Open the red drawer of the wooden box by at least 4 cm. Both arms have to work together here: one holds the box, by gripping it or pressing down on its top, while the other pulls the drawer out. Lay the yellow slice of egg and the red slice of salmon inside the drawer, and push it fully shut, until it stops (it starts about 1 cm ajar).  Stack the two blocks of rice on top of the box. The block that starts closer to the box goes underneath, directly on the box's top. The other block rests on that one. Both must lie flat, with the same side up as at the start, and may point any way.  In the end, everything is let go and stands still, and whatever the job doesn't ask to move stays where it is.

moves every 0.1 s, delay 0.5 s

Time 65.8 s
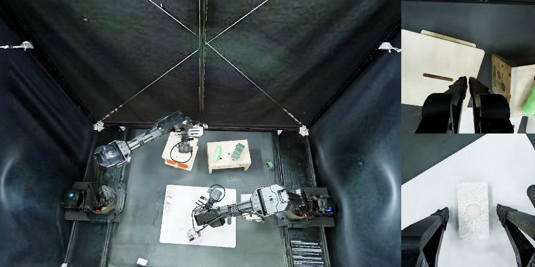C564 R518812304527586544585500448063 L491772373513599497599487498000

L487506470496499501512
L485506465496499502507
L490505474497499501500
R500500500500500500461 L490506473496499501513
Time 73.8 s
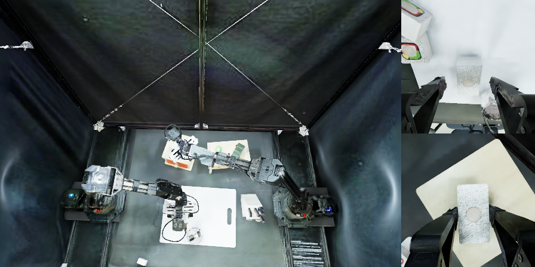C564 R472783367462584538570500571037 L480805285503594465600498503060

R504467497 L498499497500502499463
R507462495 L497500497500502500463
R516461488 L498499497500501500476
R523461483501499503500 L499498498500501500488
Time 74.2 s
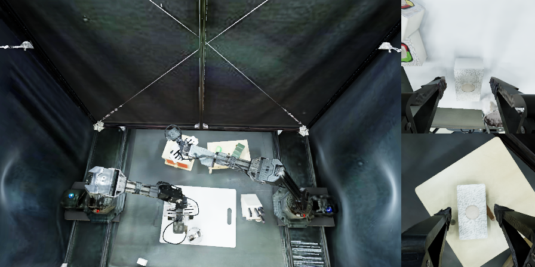C564 R473784367463585538571500570056 L480809283503594465600499504060

R529468478 L500498498500501499488
R521478482 L500499498500501499488
R521483478 L499491501
R527485476 L499484505
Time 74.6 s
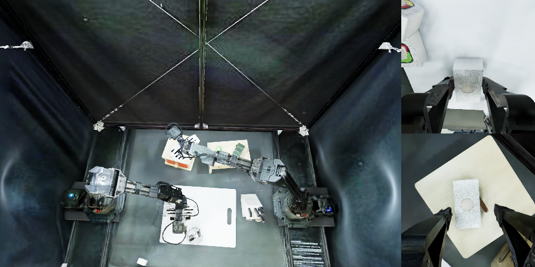C564 R476778366466586537572499570056 L480810283502594465600499503036

R531484473 L499480509500498500490
R523488479 L501483508
R523490479 L503480520500494499490
R528494477 L503475531500490499490
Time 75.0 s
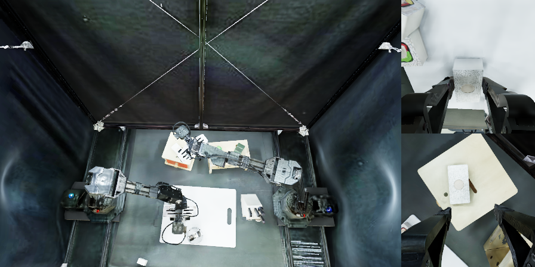C564 R484769362464585538572499570056 L479810282502594465600498502036

R532492474 L502471540500487499490
R524494479 L502478532500490499490
R525498479 L502479532500490499490
R529500477 L500479535500489499490
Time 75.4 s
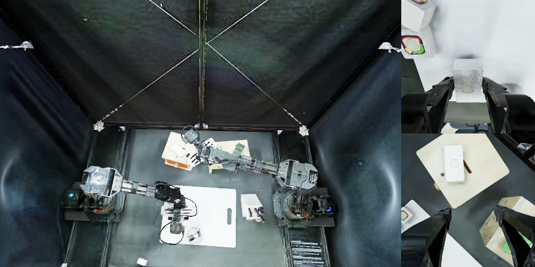C564 R494764354464585538572500570056 L477805282501594465600499501036

R533500474 L501477542501488499490
R524500478 L502481535501490498490
R525503479 L501483535501490499490
R529506479 L501480538500489499490
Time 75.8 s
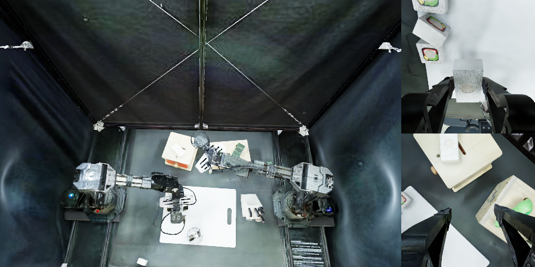C564 R503762348463585538572500570056 L477798291504593465599499510036

R533506475 L501478543500487499490
R524506480 L502483536500489498490
R524507480 L502483535501490498490
R529511479 L501481538501490498490
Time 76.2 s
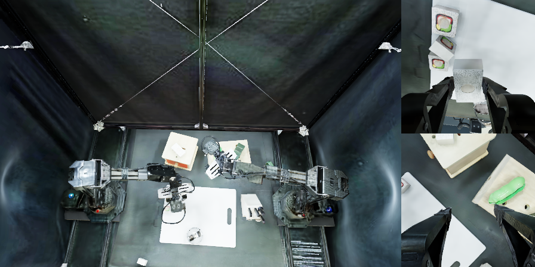C564 R514761340463585538572500570056 L476792303508594466598499521036

R534511475 L500479545501488499490
R524510480 L501484537500490499490
R522511483500499497500 L501484537500490499490
R522513484500499497500 L501483539501489499490
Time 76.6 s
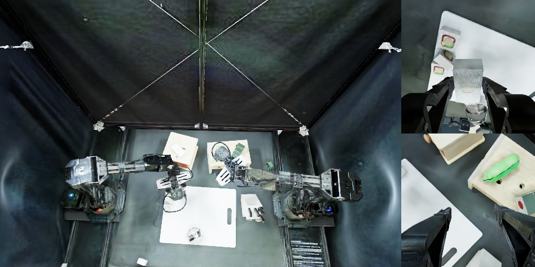C564 R524761333462584538572501570056 L475787314512594467595500531036

R525513482500499497500 L500482545501487499490
R518512486501498497500 L500487536500490499490
R509509492501499497500 L500488537500490499490
R503508497 L500488540500489500490
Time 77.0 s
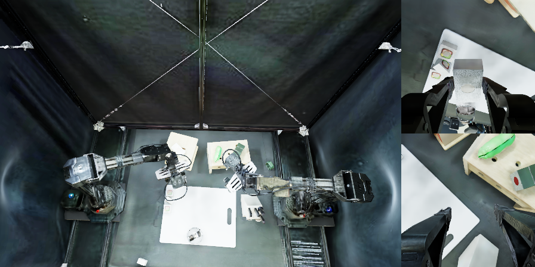C564 R533762326462584538572502570056 L475782325515594468591499540036

R501508498 L500486546500487500490
R501508498 L499490538500490500490
R500507497 L499492536500491500490
R500506498 L499494535500491500490
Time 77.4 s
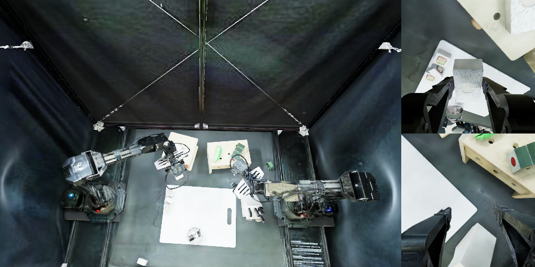C564 R540764322461584537572502570056 L474777336519594470587498550036

R500505499 L500494535501491500490
R500503500 L499495532501492499490
L499496527500493499490
L500496523500494499490
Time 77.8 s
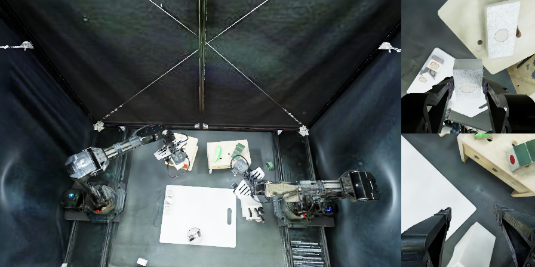C564 R541765321462585537572501570056 L474773348522594472581499559036

L500497518500495500490
L500499515500496500490
L500501515500496500490
L500501516501496499490
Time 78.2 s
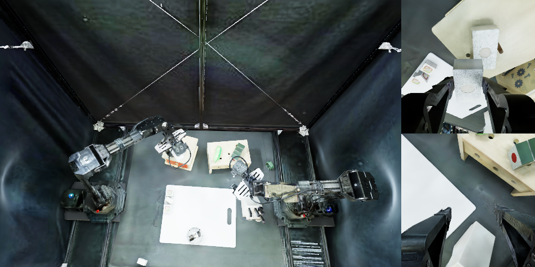C564 R541766321463585538571500570056 L474772356524594474577498564036

L499501516501496499490
L499502515501496499490
L499503516500497499490
L500501514500497499490
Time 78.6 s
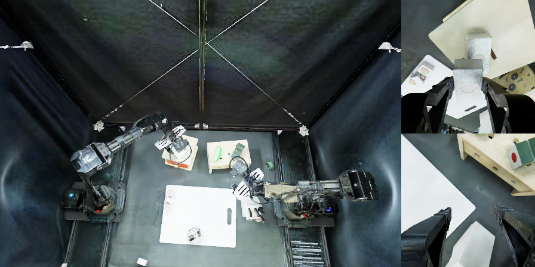C564 R541766321464585538571500570056 L474772359524594474575499566036

L500499512
L500498509
L500499509
L500499509
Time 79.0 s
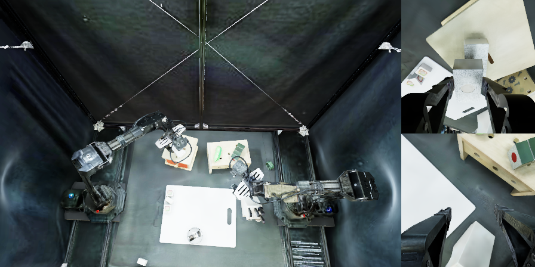C564 R541766321464585538571500570056 L473773362524594475574499568036

L500498507
L500499504
L500499502
hold
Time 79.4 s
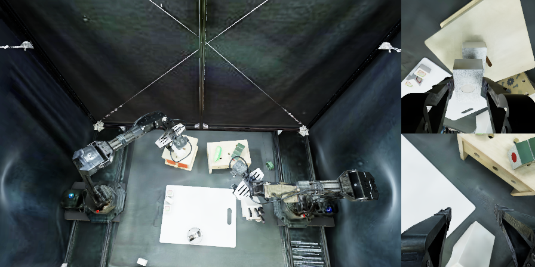C564 R541766321464585538571500570056 L473773363524594475573499568036

hold
L500505500
L501509500
L500511500
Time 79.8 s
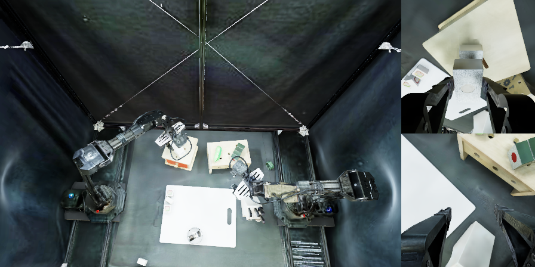C564 R541766321464585538571500570056 L473773365526593475572499569036

L499511499
L498511497
L497512497
L497511497
L498509496
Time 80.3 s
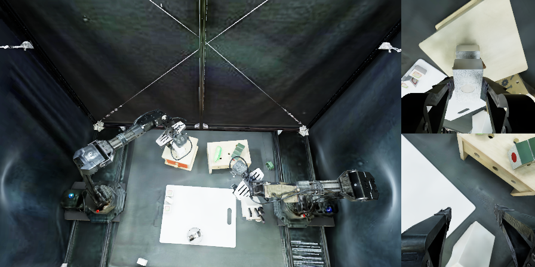C564 R541766321464585538571500570056 L474774366527593476572497569036

L497509497
L497506498
L497504497
L498504497499500501521
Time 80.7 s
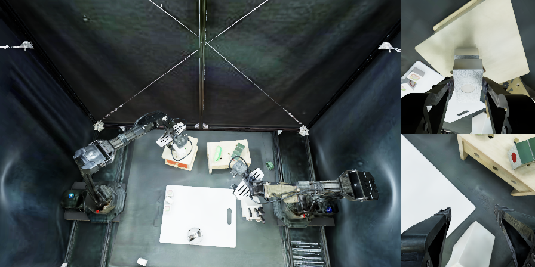C564 R541766321464585538571500570056 L474776366527593476572497569036

L497504497499500501521
L497505497499500502515
L498503498
L498502498
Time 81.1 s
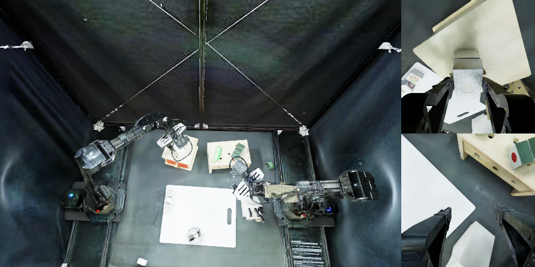C564 R541766321464585538571500570056 L474778366527593476572497569036

L499502499
hold
hold
hold
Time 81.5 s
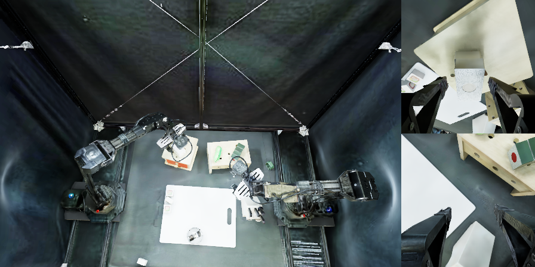C564 R541766321464585538571500570056 L474779365526593476572498569056

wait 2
L500484499
L500470499
L492459495
L483455488
L473454483502500497500
L466456479
